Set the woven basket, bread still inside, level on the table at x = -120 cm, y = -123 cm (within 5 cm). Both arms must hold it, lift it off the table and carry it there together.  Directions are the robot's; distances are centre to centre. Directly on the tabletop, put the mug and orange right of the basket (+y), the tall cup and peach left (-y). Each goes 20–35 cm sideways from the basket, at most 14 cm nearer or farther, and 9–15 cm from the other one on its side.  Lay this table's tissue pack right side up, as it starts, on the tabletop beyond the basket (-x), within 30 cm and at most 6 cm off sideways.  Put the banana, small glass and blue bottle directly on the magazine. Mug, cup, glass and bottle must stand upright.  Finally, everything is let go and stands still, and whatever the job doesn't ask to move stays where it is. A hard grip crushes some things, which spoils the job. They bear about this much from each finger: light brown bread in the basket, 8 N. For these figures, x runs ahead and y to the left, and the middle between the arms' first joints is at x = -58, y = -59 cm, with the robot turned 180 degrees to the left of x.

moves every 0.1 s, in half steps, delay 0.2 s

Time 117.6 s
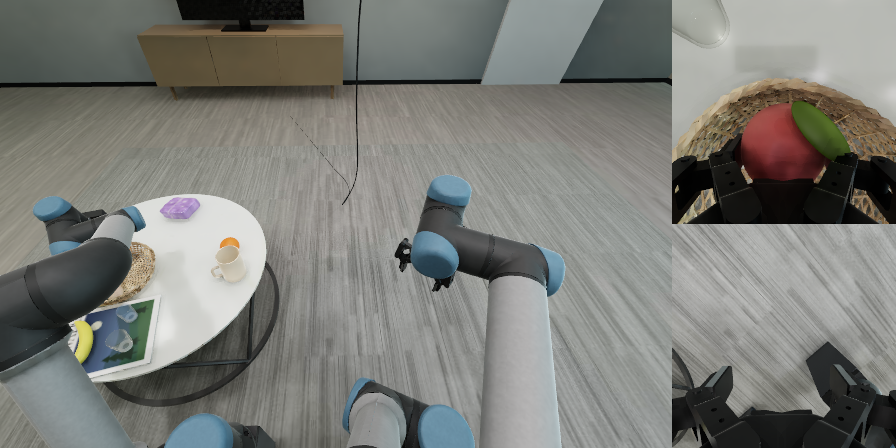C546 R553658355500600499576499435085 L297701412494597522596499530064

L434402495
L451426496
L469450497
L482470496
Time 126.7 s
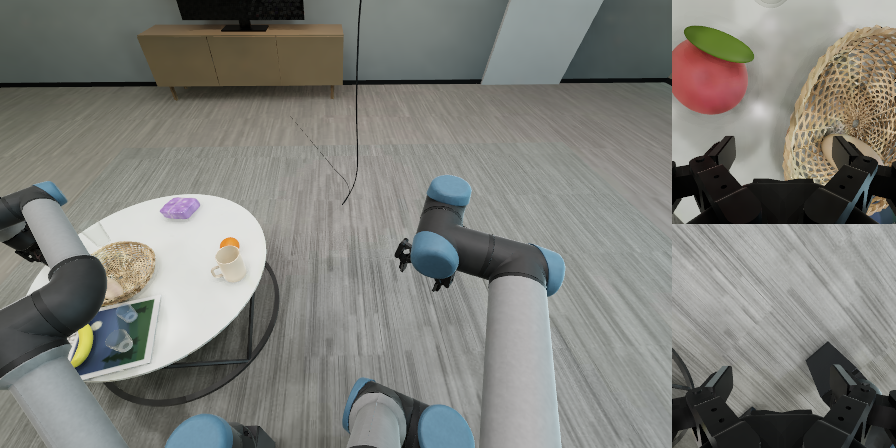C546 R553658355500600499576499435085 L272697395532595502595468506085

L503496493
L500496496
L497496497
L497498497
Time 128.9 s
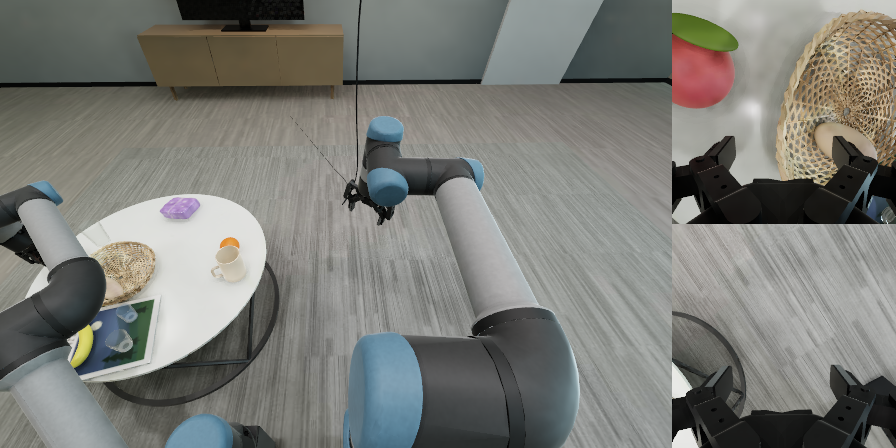C546 R515647407492599512585513449085 L272696394535594501594465504085

R234528620511480516500
R287526588508486512500
R210546589509480515500
R270538563506484511500
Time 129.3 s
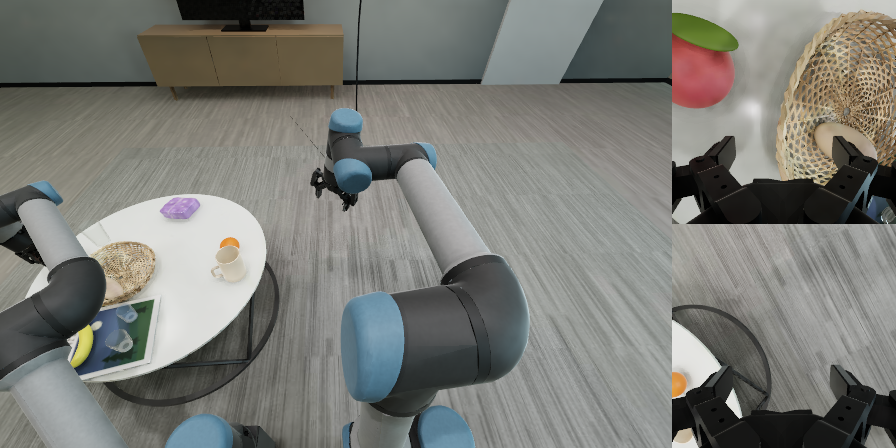C546 R489649421486598516588520456085 L272696394535594501594465504085

R191562553508480517500
R258550534505484513500
R184576515505480518500
R252562503503484514500
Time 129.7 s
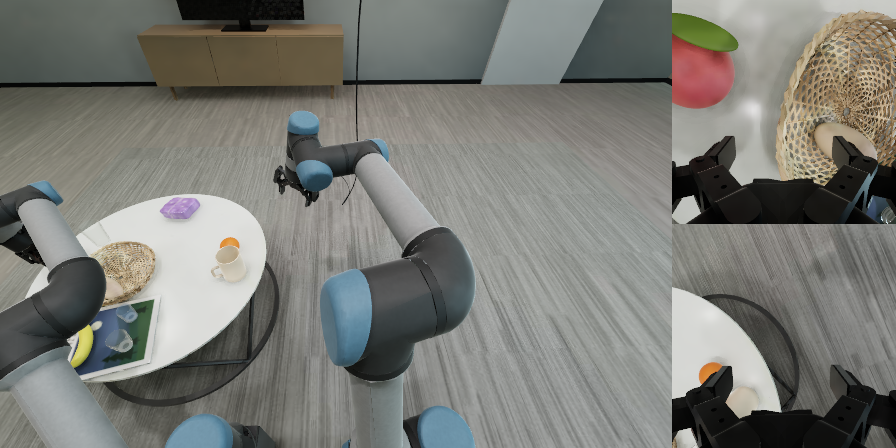C546 R457654429479596517589526463085 L273696394535594501594465503085

R185588476503480519500
R256570474503484514500
R196596441501480518500
R265576448501484513500
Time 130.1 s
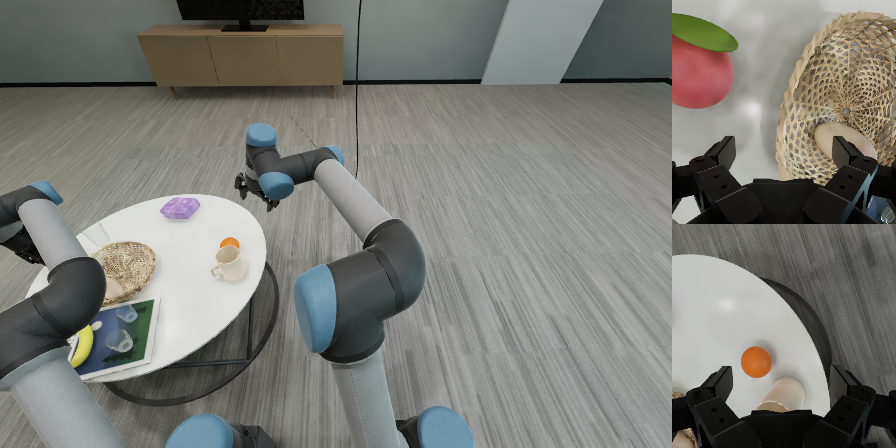C546 R424663429472594517590532470085 L273696394535594501594465503085

R218600412499482517500
R284578425499486513500
R246598391498482514500
R310576410498486510500
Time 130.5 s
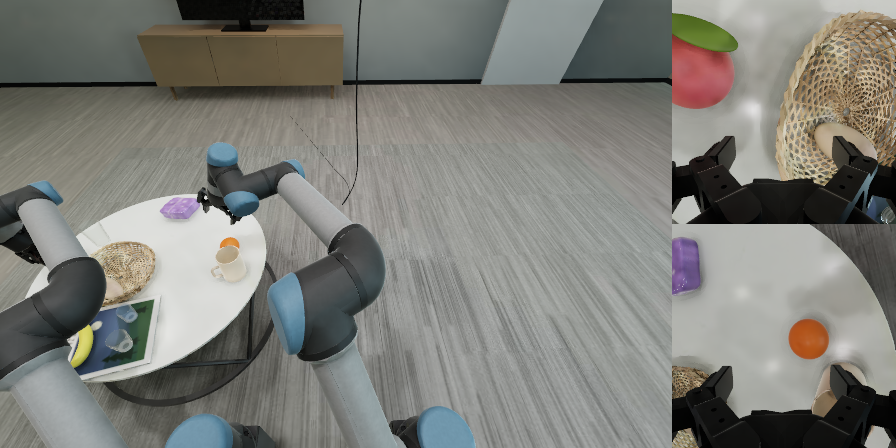C546 R393673422465592515590538477085 L273696394535594501594465503085

R282594381496484514500
R337572405498488510500
R318584381497486512500
R320588371497486512500
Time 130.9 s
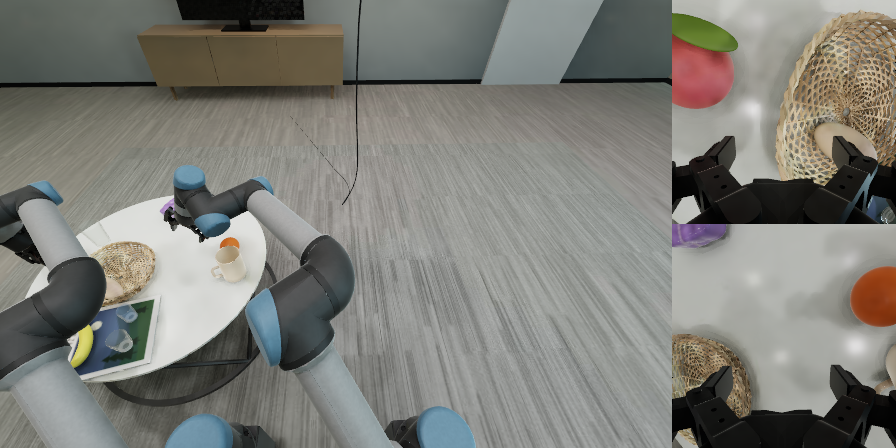C546 R368683410460591511589542482085 L273696394535594501594465503085

R330586369495486511500
R363572388496488509500
R406550420498492505500
R445532450
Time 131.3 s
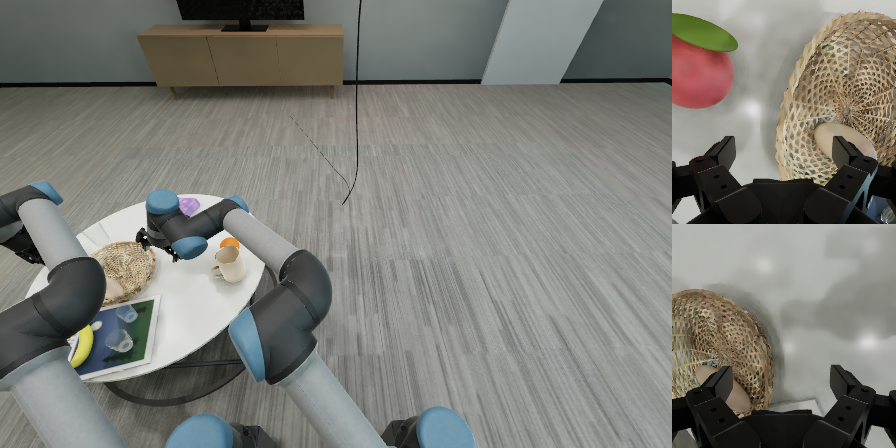C546 R348693396455589508588546486085 L273696394535594501594465503085

R470518474
R484510486
R490506493
R493504495
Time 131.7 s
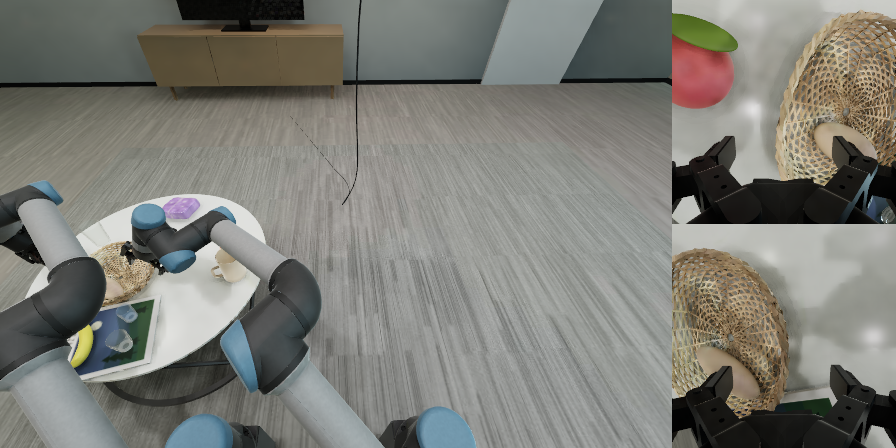C546 R342696390454588507588547488085 L273696394535594501594465503085

R495502496
R498502499
hold
hold
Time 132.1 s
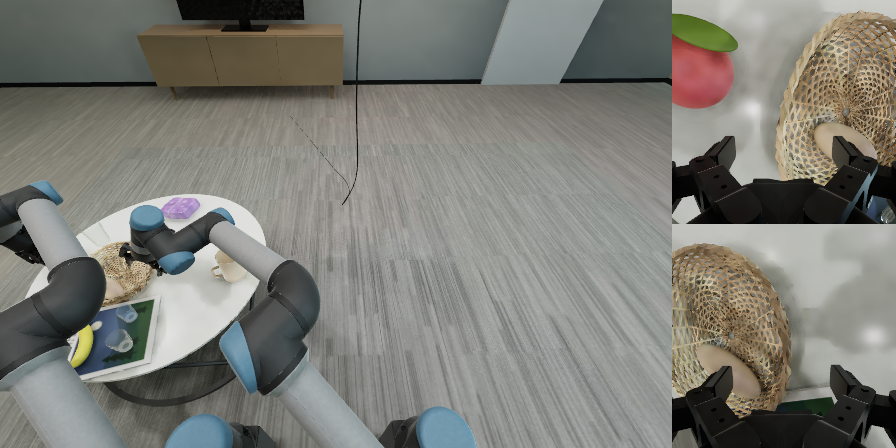C546 R341697390454588506588547488085 L273696394535594501594465503085

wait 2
R498506504500500500478 L504508502500508500478
R496514505500498500478 L507516503500518500478
R495520507500498500460 L510522507500526500460
R493524510500496500460 L512528507500532500460
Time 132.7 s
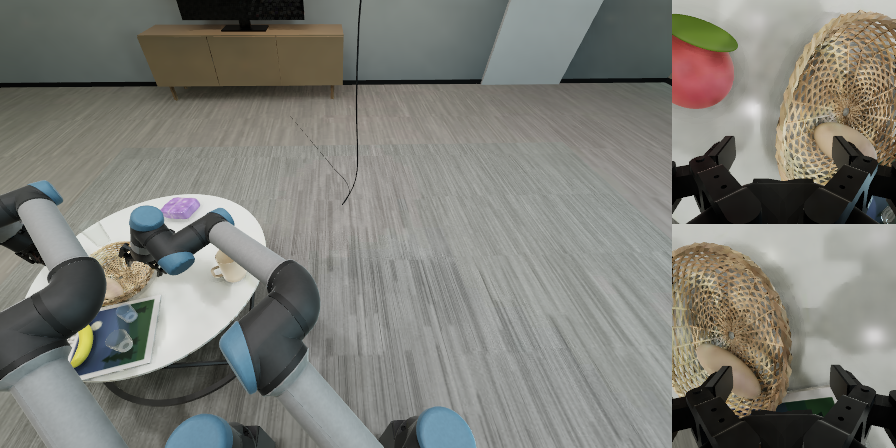C546 R341697390454588506588547488084 L273696394534594501594466502084

R492526509500498500470 L513536506500526500469
R490528509500498500478 L514538504498518499478
R491528507500500500492 L513540501498510499491
R493522506 L509532500
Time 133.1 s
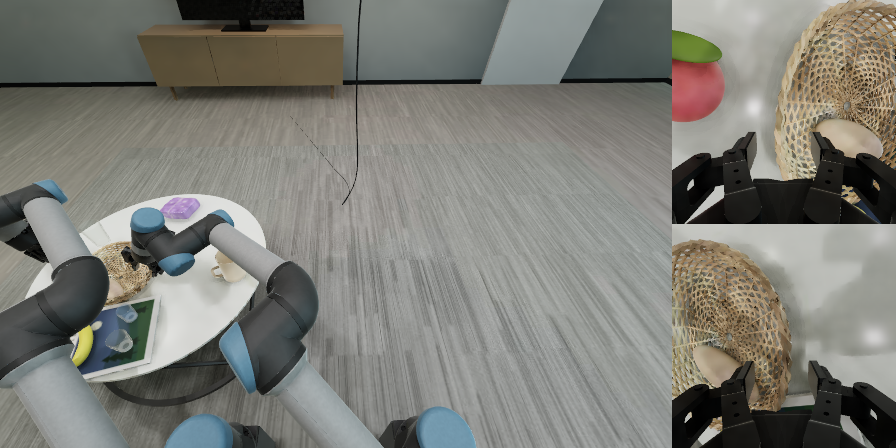C546 R340700391454588506588547489044 L274698395534594497594466491044

R494520504 L509528500
R492518503 L506524501
R492516503 L506522501
R491516500 L506522501
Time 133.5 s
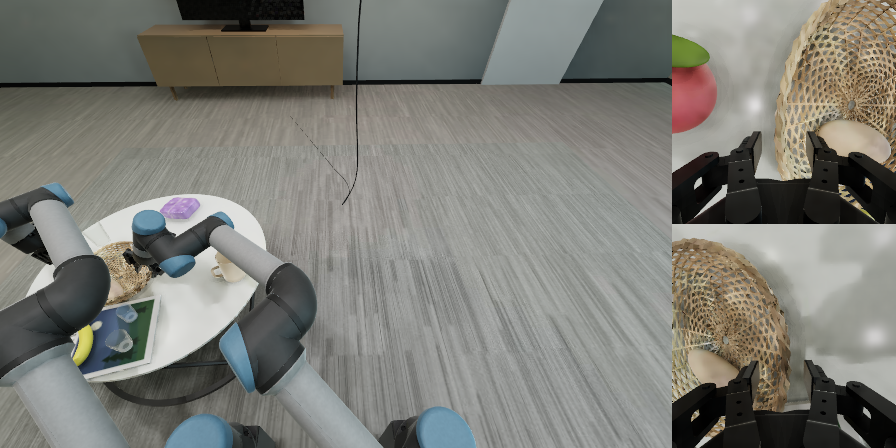C546 R339703391454588506588547489040 L275702395534594496593466490040

R491514500 L506520501
R492514499 L506518501
R494514499 L507518499
R494514499 L507516499
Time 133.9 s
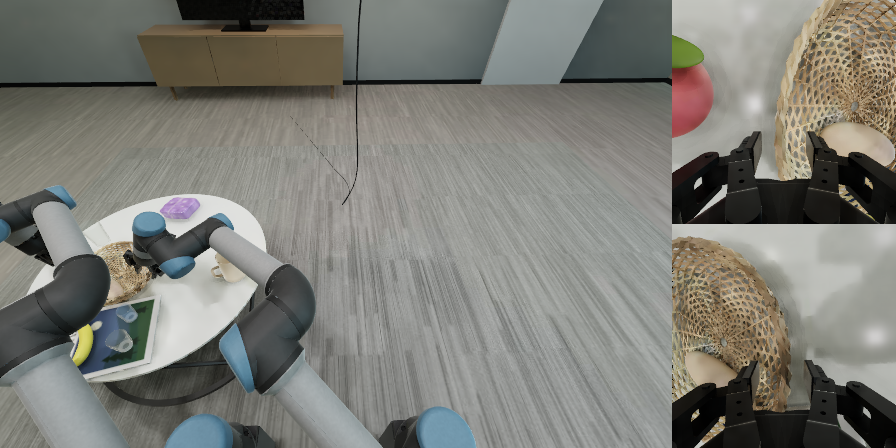C546 R338704391453588506588547489040 L276704395534594496593466489040

R494512499 L506514501
R494510499 L504514500
R496510500 L504512500
R496508500 L504512500
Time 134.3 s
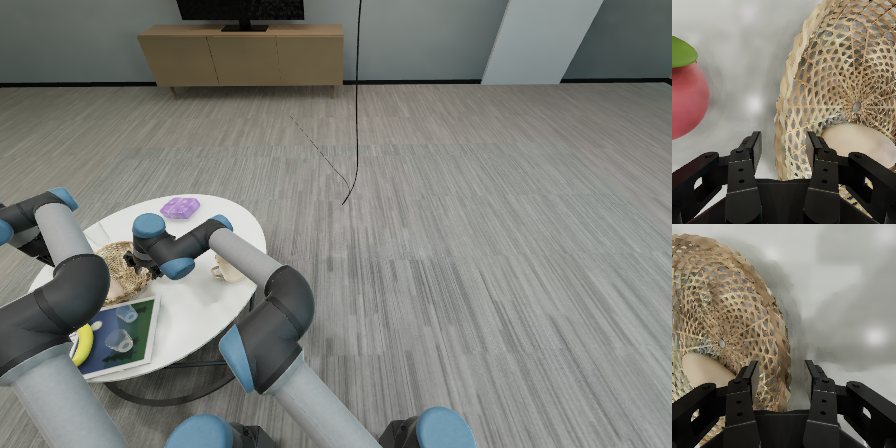C546 R337706392454588506588547489040 L276705395534594496593466489040

R496508500 L504512500
R496508498 L504512500
R496506498 L504510500
R496508498498500499490 L504510500500500500490
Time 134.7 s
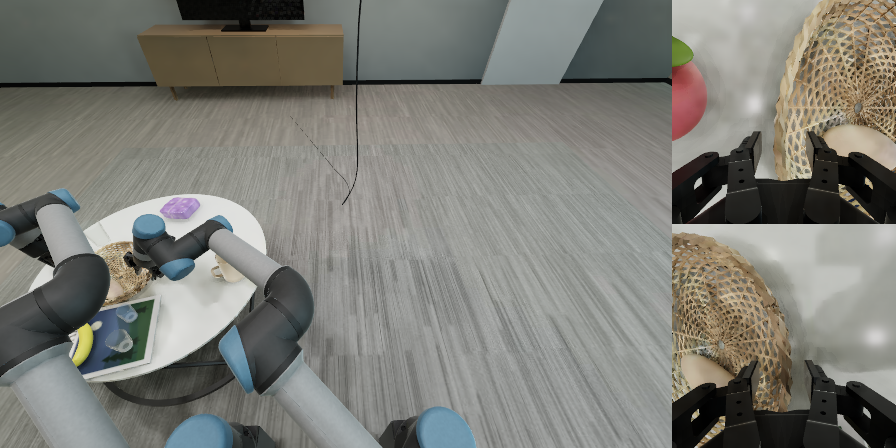C546 R337707392453588506588547489040 L277706395534594496593466489040

R496508498498500499490 L504510500500500500490
R496508498498500499490 L504510500500500500490
R498506499 L504508502
R499504497500500500493 L502506501500500500493
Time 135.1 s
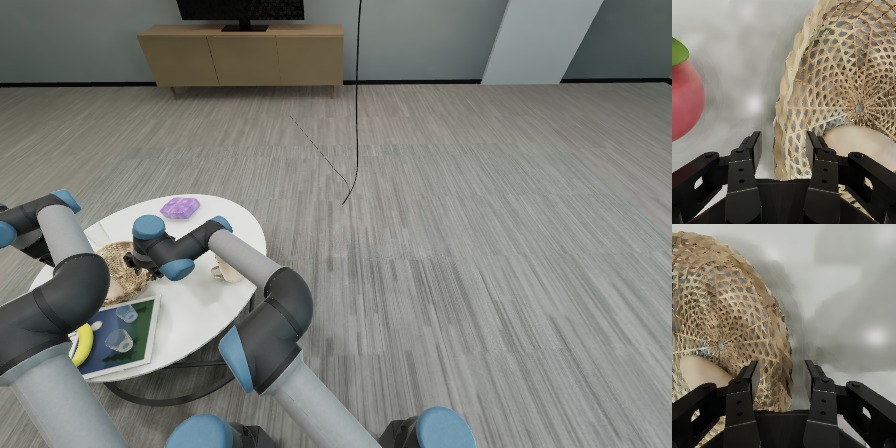C546 R337708392453588506588547489031 L277707394534594496593466489031

R499502497500500500488 L502504501500500500488
R499502497500500500488 L502504501500500500488
R501500498500500500483 L502502501500500500483
R501500498500500500489 L502502501500500500489
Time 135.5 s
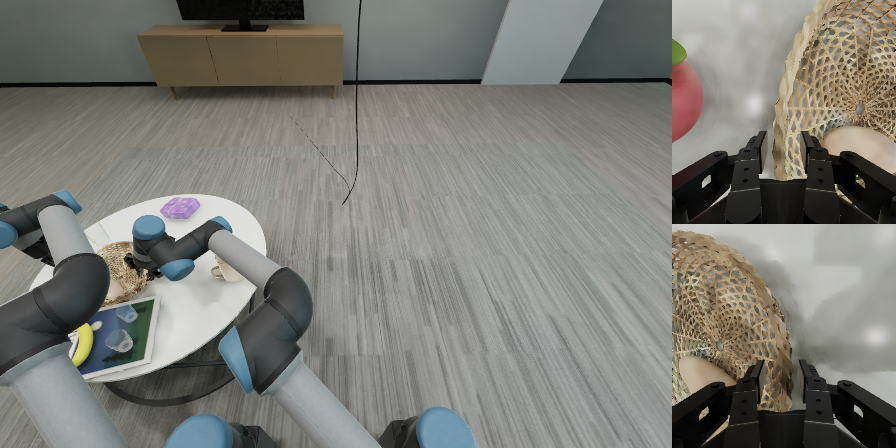C546 R336708392453588506588547489024 L277708395534594496593466489024

R501498498500500500490 L500500500500500500489
R500496500500500500490 L500498500500500500490
R507492499499498497489 L496498500500500500489
R507490499499498497490 L496500500499500502490
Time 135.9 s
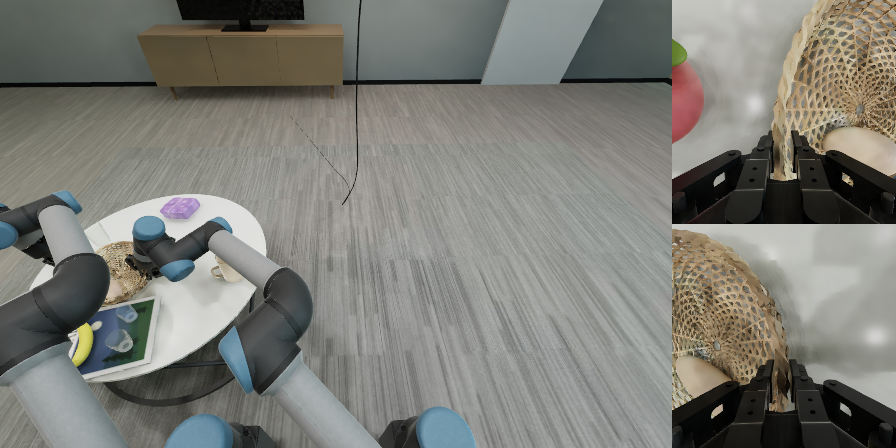C546 R337709392454589506588547489013 L277708395533594496594467489013

R510490498500496491490 L494500499500500504492
R513488499500494485490 L491502500499500506492
R513488501501494487491 L490504498499500506493
R511492505500496489491 L490502498
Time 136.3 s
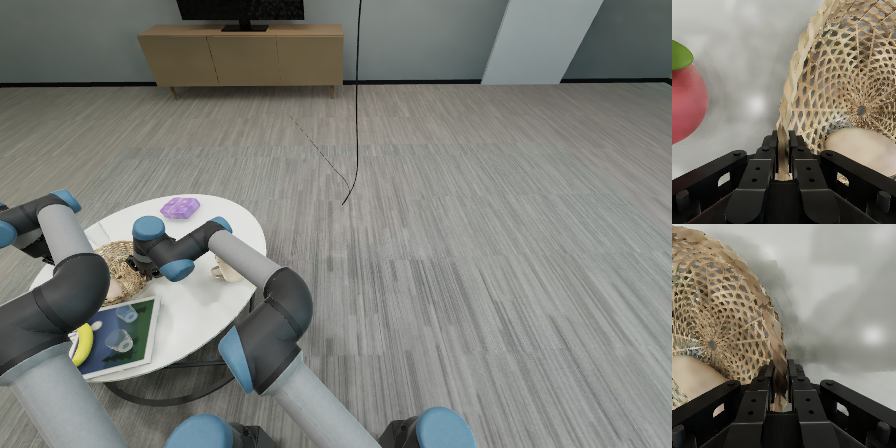C546 R337708391456589505589545489010 L277707395532595496594467489007

R509496504501498494491 L488500497
R508498506 L486500496
R506500507 L486500496
R506500507 L485500495
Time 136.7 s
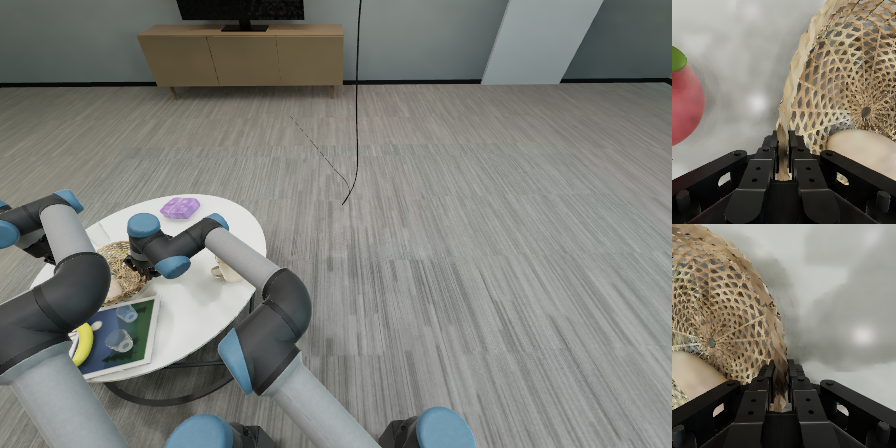C546 R338707390459591504591541491009 L277707395532595496594468489007

R506500507 L485498495
R506498507 L485498495
R506484507 L485484495
R506470507 L485470495
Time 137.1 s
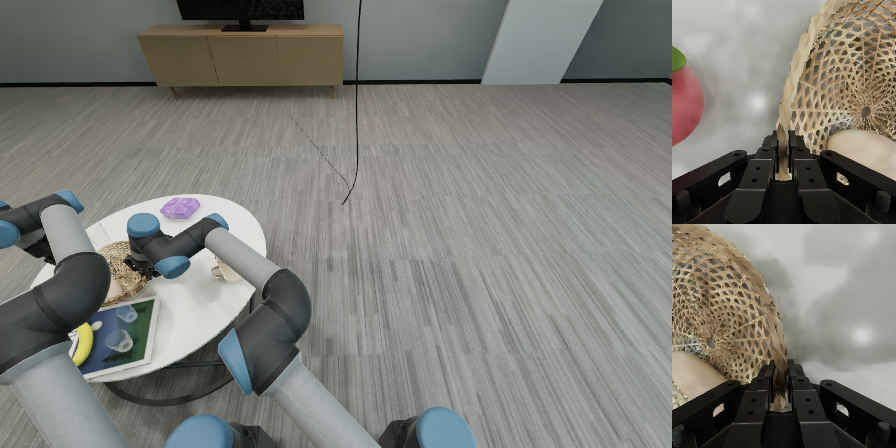C546 R338707390459591504591541491009 L277707395532595496594468489007

R513452515 L492452503
R519438521 L500438511
R529434533 L508434521
R539432541 L518434530
R543444547 L522450534
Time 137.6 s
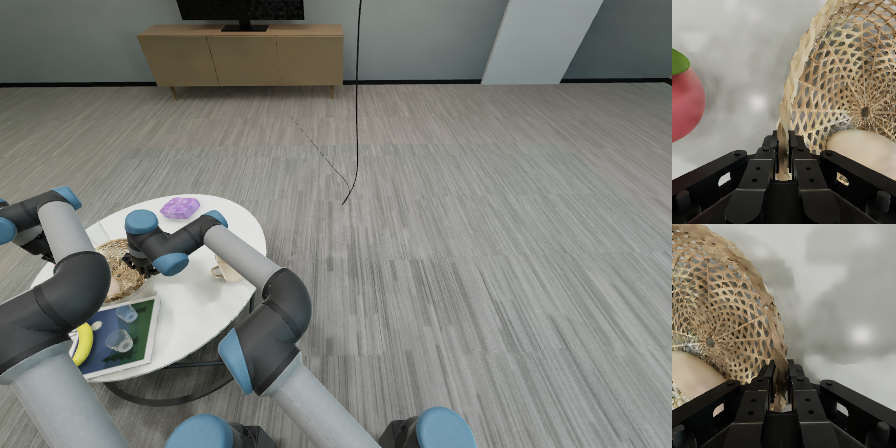C546 R338703391459591504591541491009 L278702396532595496594468489007

R545458548 L523464536
R545470548 L523476536
R541480542 L518486530
R539484541 L518490530
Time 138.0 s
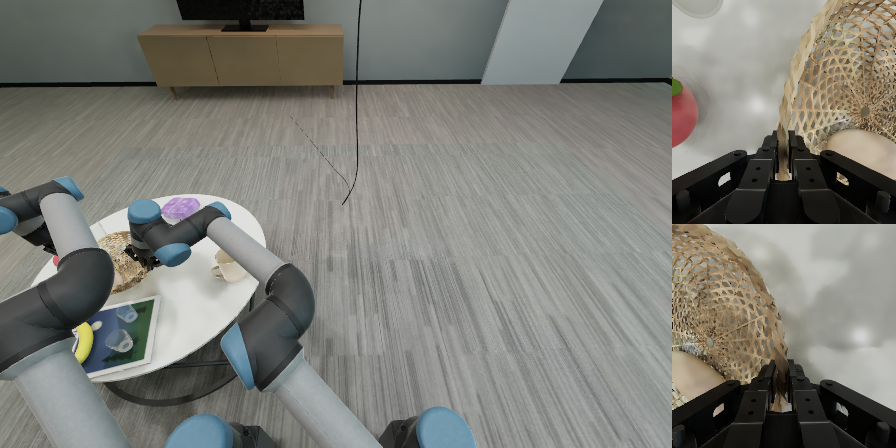C546 R342698395459591504591541491009 L282697400531595496594468489007

R541488542 L518494530
R542488544 L519496530
R537490540 L517496527
R539490541 L516496529
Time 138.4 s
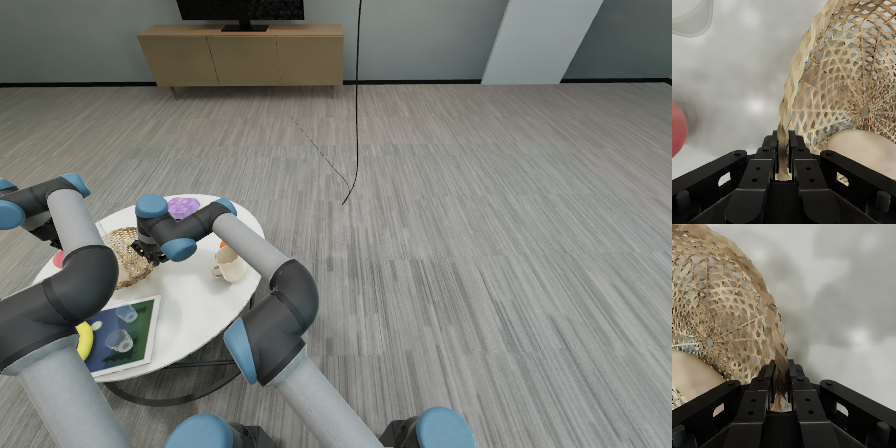C546 R346697399459591504591541491009 L285696404531595495594468489007

R538490543 L518496530
R542490544 L519498530
R537490540 L517498527
R539490541 L518498528
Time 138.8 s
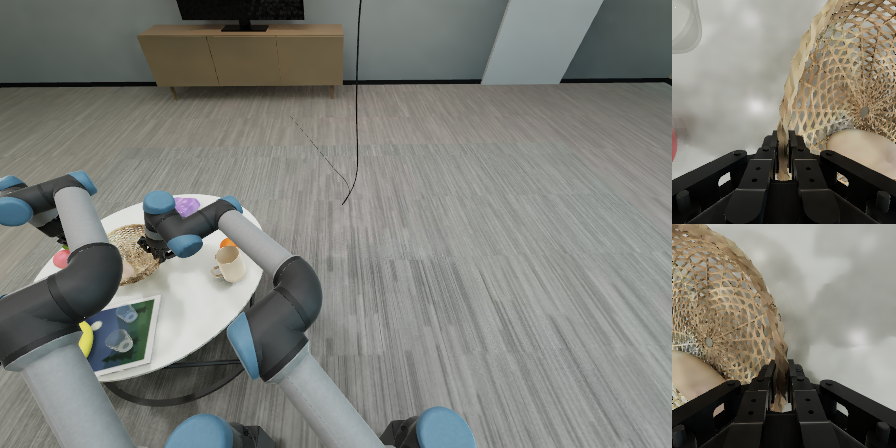C546 R349697403459591504591541491009 L289696408531595495594469489007

R539488541 L518498530
R542488544 L519498530
R537488540 L517498527
R535496539 L515506526
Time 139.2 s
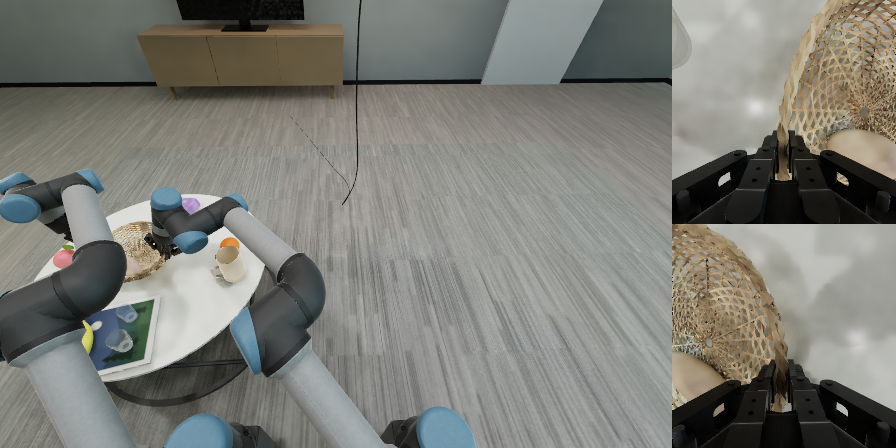C546 R353697406459591504591541491009 L292696411531595495594469489007

R536504538 L513514525
R536512538 L515520526
R534516537 L513524525
R533522534 L512530523
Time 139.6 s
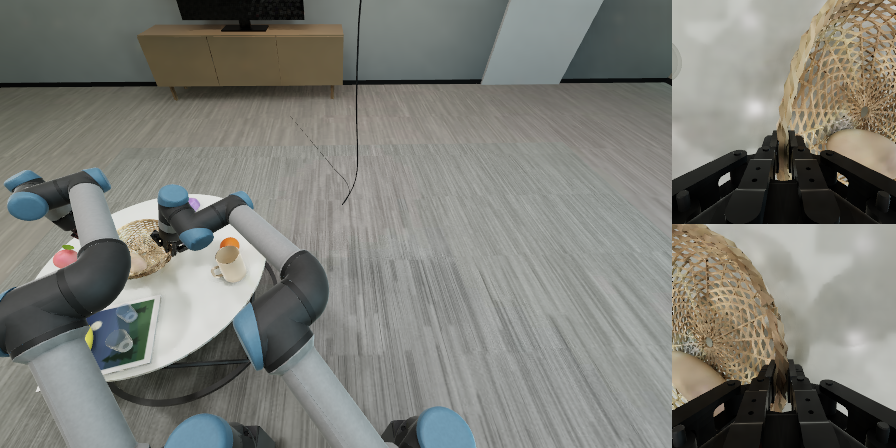C546 R356698410459591504591541491009 L295697415531595495594469489007

R530526531 L507536518
R527530529 L506540516
R523524523 L501534512
R518524519 L497532507
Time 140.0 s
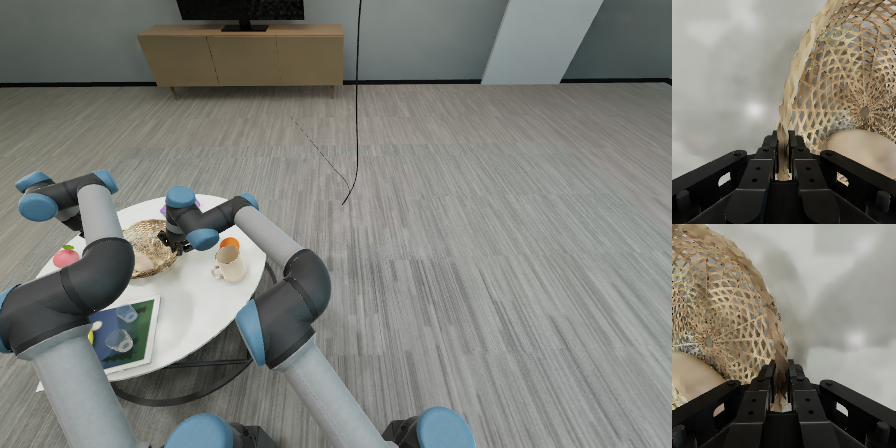C546 R358702413459591504591541491009 L298701418531595495594469489007

R515526515 L494532504
R513522515 L491530500
R511522514 L489528500
R510516513 L489522500
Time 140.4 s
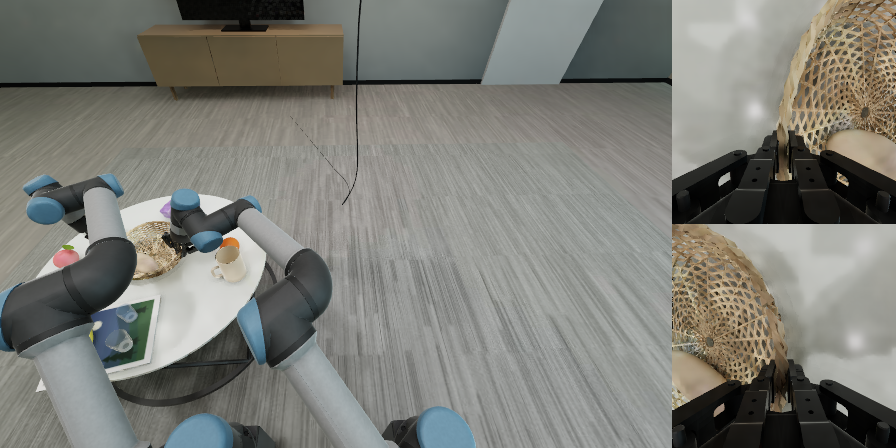C546 R359705413459591504591541491009 L299705419531595496594469489007

R510512511 L490518498
R510510511501502498533 L490514498499500502535
R510508511501502498533 L490512498499500502535
R510506511501502498533 L490510498499500502535
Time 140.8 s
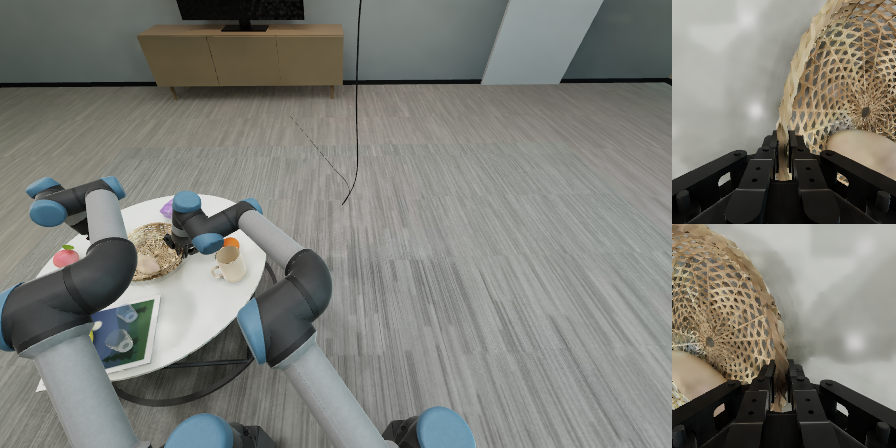C546 R360707414459591504591541491009 L299707419531595496594469489007

R510504511500500500533 L488510497499500502535
R518482508500500500521 L483488499499498502523
R524460506500500500506 L478466499500498500509
R534426502 L471434501
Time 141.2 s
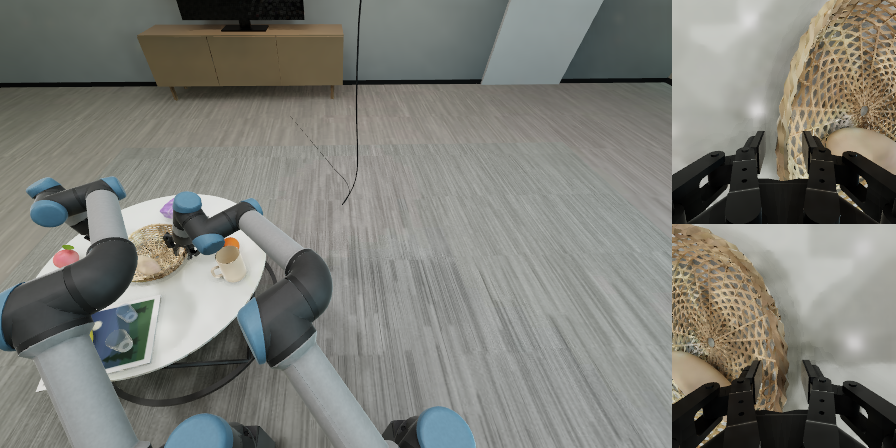C546 R360708414460591505591540491042 L298707419530595496595470488042

R542400499 L466408503
R543374497500500500540 L478384490500500500540
R541356496500500500540 L490366478498500499540
R530382496500500500540 L499394478498500499540
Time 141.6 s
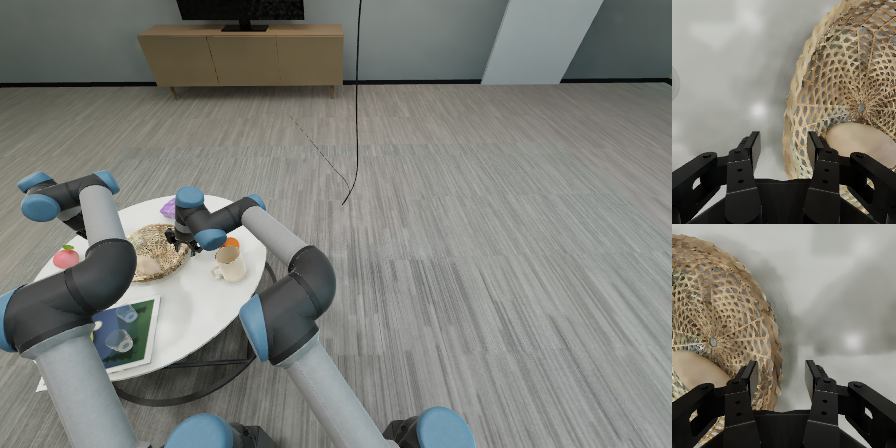C546 R365700415460592505591540491042 L294698419530595496595470489042

R521412496499500502540 L502426481499500497540
R512442499499500502527 L504458486499500497528
R505462498501500503513 L501480492499500497515
R503474499 L502492495
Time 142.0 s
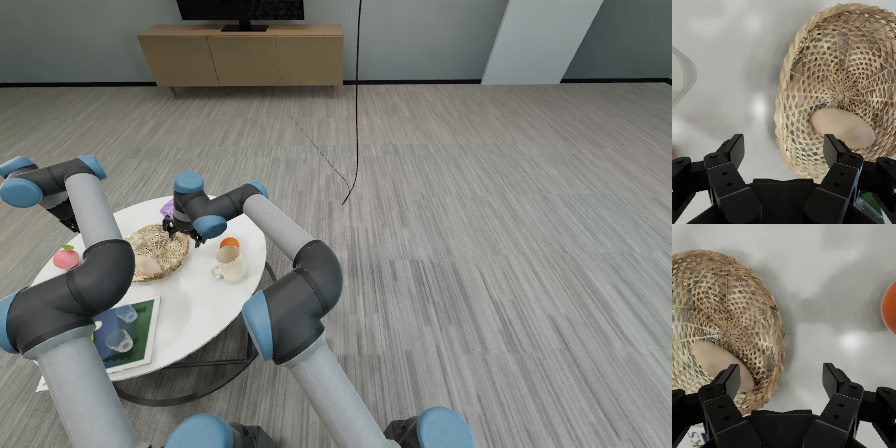C546 R368689414461592504591540490082 L294686417529596496595470489082

R500478500 L502498496
R500484500
R498490499
R498496499
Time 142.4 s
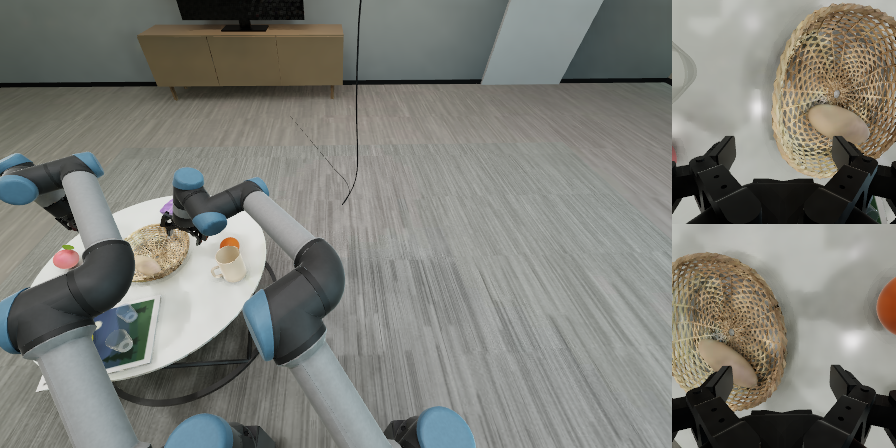C546 R369686414460591505591540491085 L294685417530595496595470489085

hold
hold
hold
R500504500
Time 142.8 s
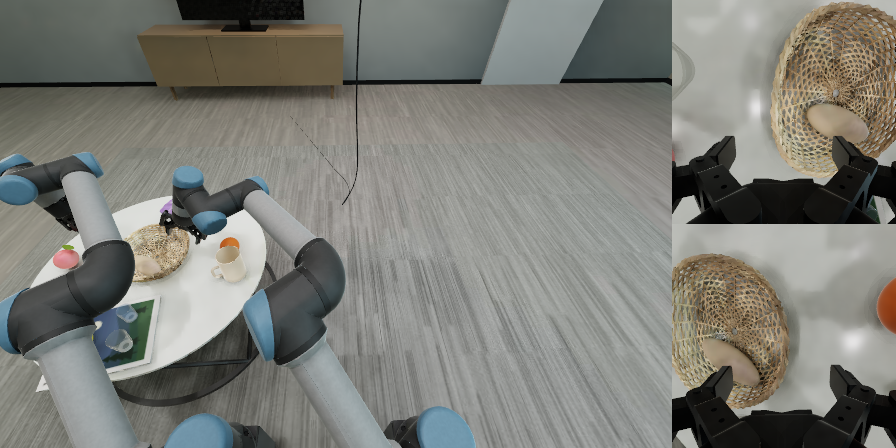C546 R369685414459591505591541491085 L294685417531595496595469489085

R500504500
R500504500
R500504500
R500504500
R500504500
R500504500
R500504500
R500504500
R500504500
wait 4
